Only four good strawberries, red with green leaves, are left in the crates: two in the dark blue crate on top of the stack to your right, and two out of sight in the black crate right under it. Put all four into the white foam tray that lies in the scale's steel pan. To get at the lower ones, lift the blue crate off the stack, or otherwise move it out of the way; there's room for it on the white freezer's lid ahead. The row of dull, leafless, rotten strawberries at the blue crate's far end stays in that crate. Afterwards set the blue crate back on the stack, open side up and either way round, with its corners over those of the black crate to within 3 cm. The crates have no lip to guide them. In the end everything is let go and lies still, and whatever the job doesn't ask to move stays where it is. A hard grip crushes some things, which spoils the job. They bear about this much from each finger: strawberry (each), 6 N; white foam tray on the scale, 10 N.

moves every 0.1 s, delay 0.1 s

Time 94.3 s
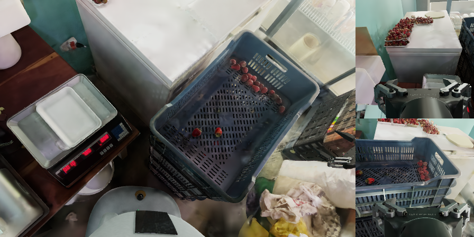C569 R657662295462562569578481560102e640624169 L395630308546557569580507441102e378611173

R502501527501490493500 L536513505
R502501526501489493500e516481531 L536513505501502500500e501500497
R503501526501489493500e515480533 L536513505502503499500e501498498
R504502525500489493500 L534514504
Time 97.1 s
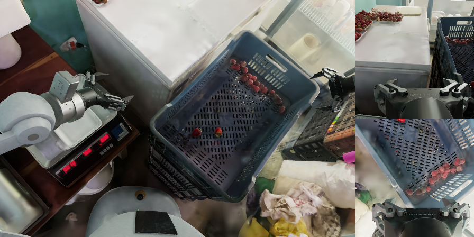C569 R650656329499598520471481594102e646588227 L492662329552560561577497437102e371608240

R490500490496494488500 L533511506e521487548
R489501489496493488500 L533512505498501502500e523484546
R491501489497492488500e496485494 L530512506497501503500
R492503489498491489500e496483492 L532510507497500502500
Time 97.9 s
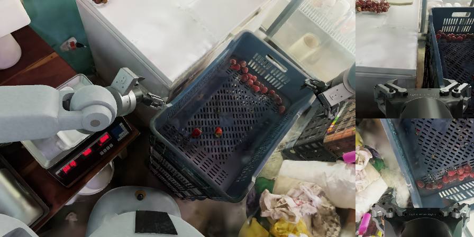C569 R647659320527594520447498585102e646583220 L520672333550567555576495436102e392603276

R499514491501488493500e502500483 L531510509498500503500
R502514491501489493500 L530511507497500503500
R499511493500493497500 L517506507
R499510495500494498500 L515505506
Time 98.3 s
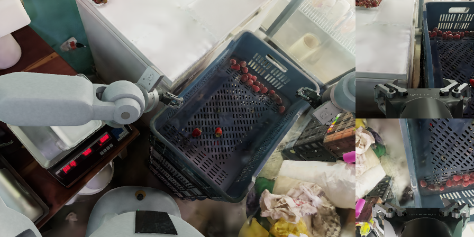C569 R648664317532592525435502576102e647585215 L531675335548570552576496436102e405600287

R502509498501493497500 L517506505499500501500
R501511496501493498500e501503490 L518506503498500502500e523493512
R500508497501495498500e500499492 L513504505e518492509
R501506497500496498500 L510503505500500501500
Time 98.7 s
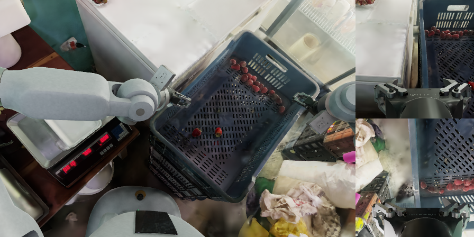C569 R649667317533590530429503570102e648587212 L538677337547572551576496436102e412600292

R500506499500496499500 L507505503
R500506499500497499500 L506504502499500501500
R499505499500498499500 L506503501
R499504499499498499500e499495500 L505502502
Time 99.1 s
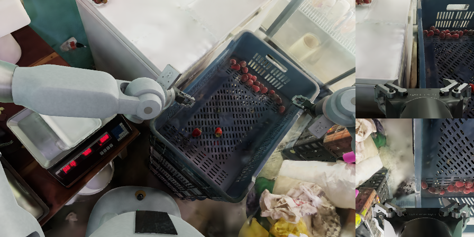C569 R650669317534589531426504567102e648588210 L541679337547573550576496435102e416599294

R500504499499498499500e499495500 L505502502
R501503499500498498500 L505503502499500501500
R500503499 L504502502e507494502
R499503499 L502501502e504494501
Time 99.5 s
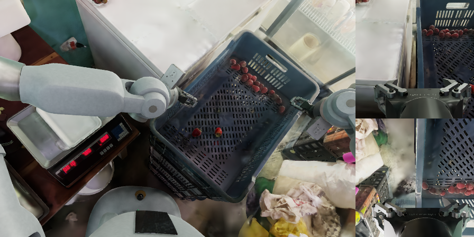C569 R650670316534588532425506566102e648588210 L543680338546574549576496435102e418599295

hold
hold
hold
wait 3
R500511498500500500460 L502511499500500500460
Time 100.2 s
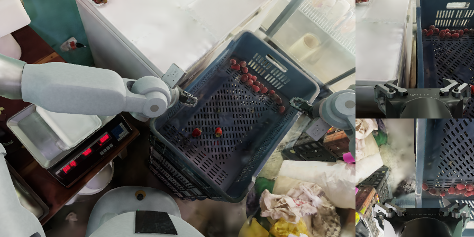C569 R650671316534588532425506566102e648589210 L543680338546574550576496435102e419599295

R501523496500500500460 L503523498500501500460
R501533493499500500460 L502533497499501500460
R501534494499500500460 L502533499499500500460
R500521496499500500460 L501520499499500500460
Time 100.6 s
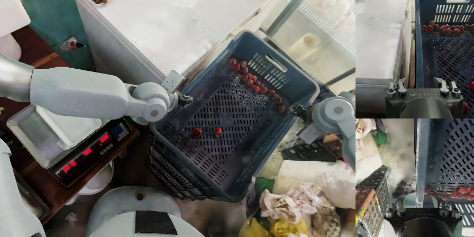C569 R651681315535588533425506566050e649590210 L544691338547574549576495435049e421602296

R500508497499500500460 L500506500500500500460e504497501
R500501500499500500466 L500499502501500500467e502494500
R501500499499500500479 L499500500500500501481
R502500499499501500488 L499501500500500500490
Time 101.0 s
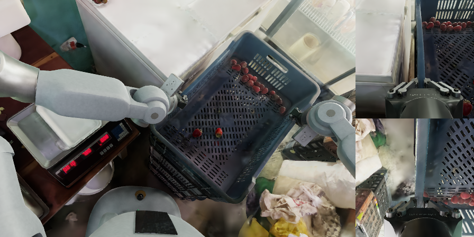C569 R650683315534588532424506565012e649591211 L544692338547574549576495435012e422602297

R502500499500501500488 L499501500500500500490
R503491500500500500488 L499490499500499501490
R504482501 L500478498
R505464506501499501490 L500456501502498502490
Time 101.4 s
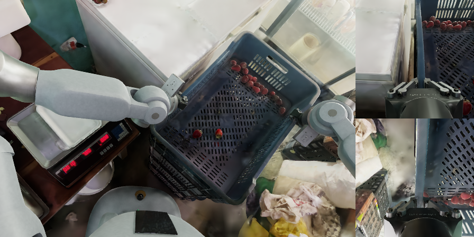C569 R650682313533590530424506565012e649590210 L544690335545576547576495435012e422599296

R506449513503498502490 L501438504503497502490
R498444527504498501490 L493433518504497501490
R488447536504498501490 L484438529504497501490
R483463538503498500490 L479458533503498500490
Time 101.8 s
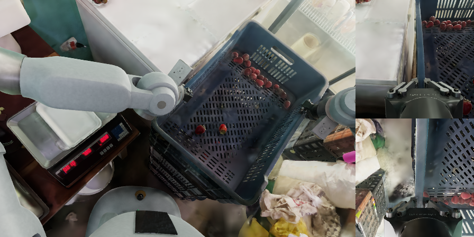C569 R647665320528591532422502563012e647585213 L540669338540577549578499437012e419590294

R483478536 L479476533503498499490
R482490532 L478489531e485487489
R482492532 L478492532e488484489
R481492534 L477490535
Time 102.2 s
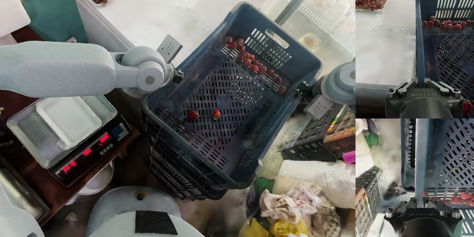C569 R638662331527591532422501562012e641573225 L531665349540577550578500438012e413586289

R481492534 L477491534
R481493534 L477491534
R481493534 L477492534e494486492
R481493534 L478492533e498482492
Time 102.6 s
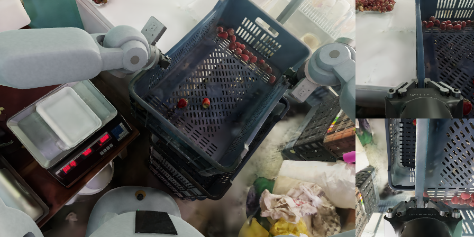C569 R628662342527591532422502562012e634568239 L521665360540577550578500438012e409584286

R481492535 L477490534
R481492535e484499530 L477490535
R480493535502499500490e484501529 L476490534502499500490e500488495
R480493534 L477491533e504483495
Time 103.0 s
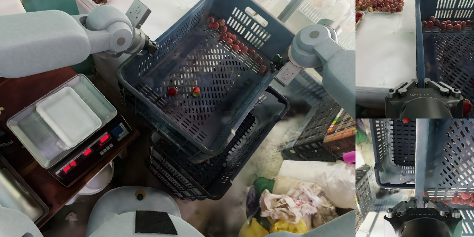C569 R618662353527591532421501562012e626567251 L511665371540577550578500438012e408581284

R481492535 L476490535
R481491535 L476490535
R480492534 L476491534e506489499
R480493534 L476492534e509486499
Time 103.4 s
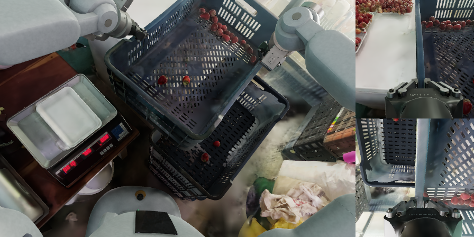C569 R609662364527591532421501561012e617568262 L502665382540577550578500438012e409578284

R481492535 L476490535
R481491535 L476489535
R481492534 L476491534e511493503
R481493534 L476492534e515491504
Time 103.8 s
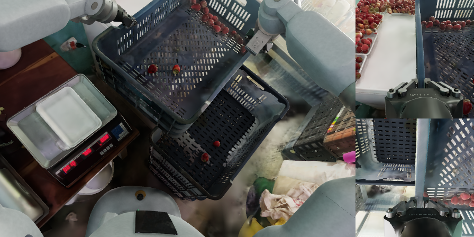C569 R599662376527591532421501561012e607570272 L492665393540577550578500438012e412575285

R482493534 L477490533502498500490
R490492524 L485489524
R492495519 L488494520
R492498518 L488497519e513496504
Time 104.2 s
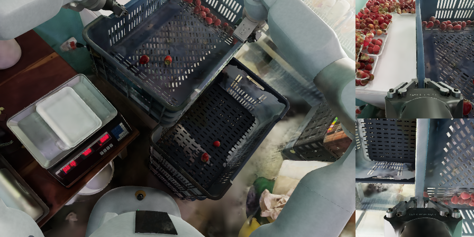C569 R593663384527591533421501561012e599574279 L485665401539577551579500439012e416574287

R490499519e489514512 L486496520e514494504
R493496516e493512509 L489493518
R495497514 L492494515
R498499510 L494497512
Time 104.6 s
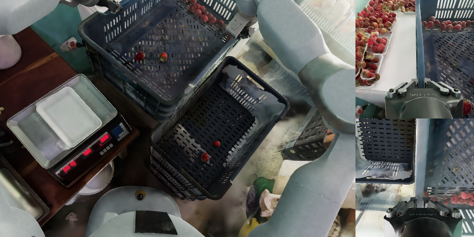C569 R588665389527590533421501561012e595578283 L481667405539577551579500439012e420574288

R499499508 L495498510e508496502
R500497508 L496496510e510494501
R500497506 L496494507
R500498505 L497496506
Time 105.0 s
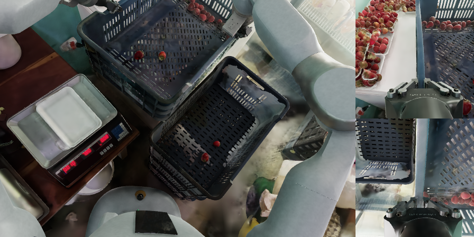C569 R587666391527590533421501561012e594580284 L480669407539577551579501439012e422574289

R501500504e504507501 L497498505
R501501504e504508501 L497500505
R501502502 L498501504e507496501
R501501501 L498501503e507496501
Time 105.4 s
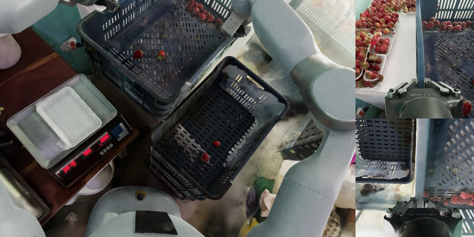C569 R587667392527590534421500561012e594582285 L480669408539576552579501439012e423574290

L497501501
L498501501
L498501501
L498501501
L498501501
L498501501
L498501501
R501500500500500500539 L498500501500500501538
R501500500500500500539 L498499501500500501538
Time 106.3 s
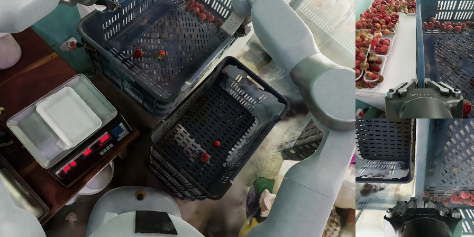C569 R587667392527590534421501561017e594582285 L479669409539576552579501439018e424573290

R500484500500500501532 L499493500500500500531
R498469500500500501513 L501486499500500500513
R498472503 L501488499e506490497
R499470489497506503500 L502478499e506485495
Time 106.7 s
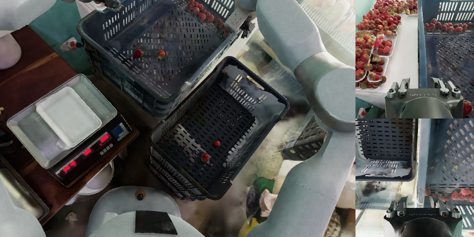C569 R589659392527590534422500562049e594579284 L479665409539576553580501440049e425571289

R500464472491512506500 L501466498
R501467472493514507500 L504461499500498500500
R503483471494514506500 L505469497500496500500
R504499466492513506500 L510482491500495499500
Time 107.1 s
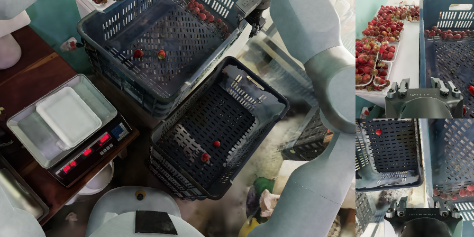C569 R591650379525595516436504577049e595576282 L479652409536576554582502443049e426565286

R503502467493513506500 L512488488500493498500
R502506467495513505500e508485489 L513495485499493498500e508480489
R502509467495512504500e507482487 L514497484499493499500e513479489
R507514468496512501500 L513499485500493500500
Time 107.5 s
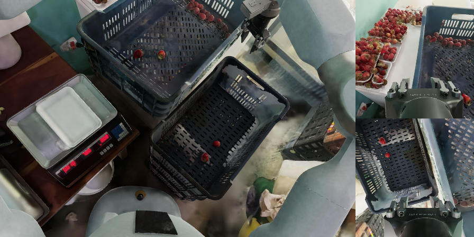C569 R592653365519598503452507587049e600573278 L483648405531575558588500453049e427559282

R505519470498512501500 L514501484499494499500
R502522470498511501500 L514502483499494499500
R500524473500510501500e506486487 L516501485500494499500e507489493
R500528476501509500500e503484488 L516503484499495499500e507491495
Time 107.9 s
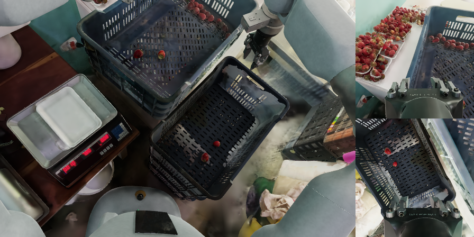C569 R594663354517599499469506595049e606571273 L488648400526574562593498463049e429554279

R505527476501509497500 L514504485499495500500
R501530478502508498500 L514504486499495499500
R499532480502507498500 L516504485499497499500e496503501
R499532481502507498500 L514506486499497500500e492506503
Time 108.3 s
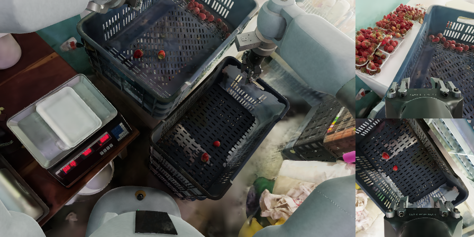C569 R596674347521598500483503598049e608568270 L492650396521575563596497471049e431552278

R499533482503507498500e504502498 L514507486498497500500
R499535482503506498500e504503499 L515508486498498500500
R499534482502505497500 L515508488499498500500e494509506
R498535484502505497500 L514509488e490514508
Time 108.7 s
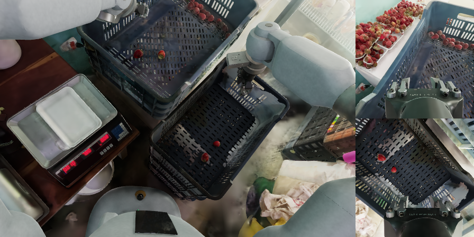C569 R597688341525597504493498600049e611571270 L497653391517576562597498476049e430554280

R498536484503505498500 L514510488497500499500
R498536484503505498500 L513510488
R498536483502505498500 L513510490498500501500e497512508
R497536485502504498500e497510508 L513511489497500501500e495516510
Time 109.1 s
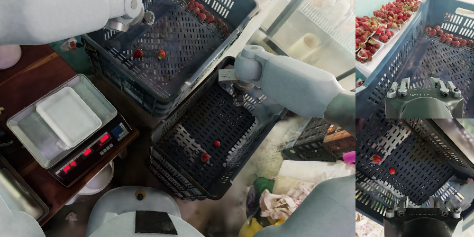C569 R598702336529595507501492600049e613576272 L501657388516578561597498477049e429558282

R497535486503503498500e495509509 L513511489497500500500
R500534486502502497500 L511510491498500501500
R498536484501502499500 L512512491498501501500e500514509
R498536485502503499500 L513512491497501501500e497519511
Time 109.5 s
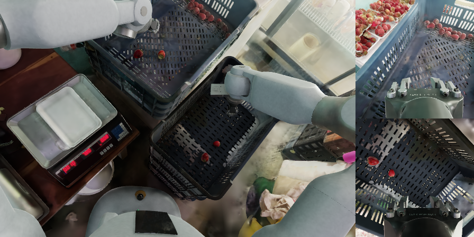C569 R599717332532594510506487599049e612582275 L505662384515580558597498477049e430562286

R498535484e486507513 L512513491496500501500
R501533485500499499500 L512510493
R501534484501500500500 L511511493498501501500e502515509
R501535482500500501500 L511512493496500501500e501519511
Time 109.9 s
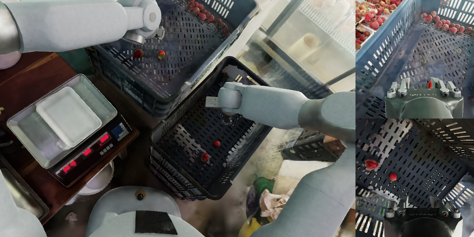C569 R599730327533594513508484598049e609588279 L509667381513583555597499477049e431568289

R502534480498499502500e493514509 L511513494496499500500
R502533483498498502500e490511510 L511510496497498500500
R505531486498496502500 L511512495497498501500
R504533483497496504500 L511512496498498501500e504523511
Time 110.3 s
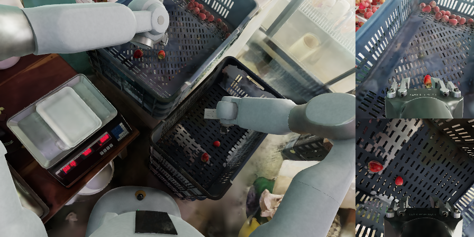C569 R600744320530595511505487599049e608594281 L513673379511586550598499480049e433574293

R506532482497496505500e495514506 L511512496497497501500e501529512
R506531483496496506500e494513506 L511514495496497500500
R507530484495494505500 L511511498497497500500
R507530485496495505500 L510512498498497501500e507523508
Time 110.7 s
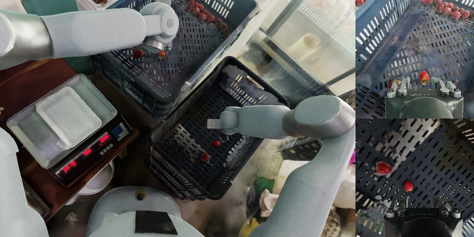C569 R603757313521597507499493600049e608601282 L516679377507588546599500485049e435582297

R505519490497497503500 L507507499e500526508
R504516494498499502500 L506507498498498499500
R501516498499499503500 L503505502
R501517496498499503500 L504506502499498500500e502520505
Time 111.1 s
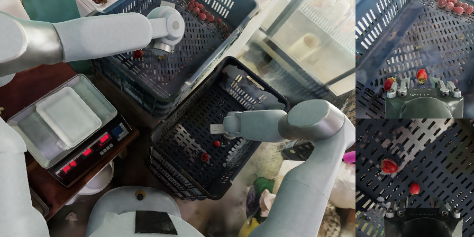C569 R605765310517598504496496600049e608607283 L517682377505589545599500488049e437589299

R502514497 L505505501e501524505
R502511499499499502500 L505505499498499499500
R500509499 L502502501
R502507500 L503501501
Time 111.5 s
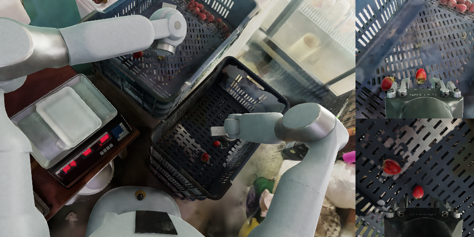C569 R606770309514599502495498600049e608611283 L518685378504590544600501490049e437596300

R500506498500499501500 L504502500500500500500e500517502
R499505499e494503504 L503502500e500520503
R500503500e493501505 L503502499
R499504501 L501500501500499500500
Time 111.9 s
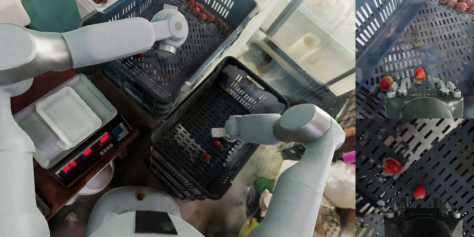C569 R607772308514599502495498600049e607613283 L519686378503590544600501490049e437599301

R498505501499500501500 L501500501
R498504501 L503500500
R498501502 L502500500e499507501
R496499502 Le499507501
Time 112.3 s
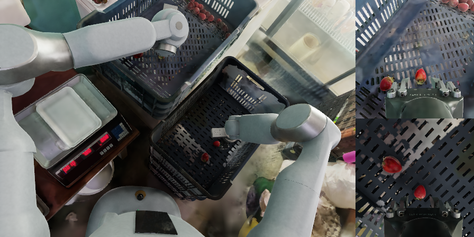C569 R608774308514599501495499600049e606614283 L519686378502590544600502491049e438600301

R496499501
R496499501 L501498501
R496499501
R496499501
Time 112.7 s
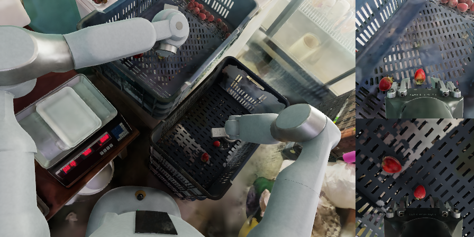C569 R607774308513599501495499600049e606614284 L519686378503590544600501491049e438601301

R498500501
hold
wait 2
R502508502500501500495 L499508501499500500495
R505517503500503500495 L500517501499500500495
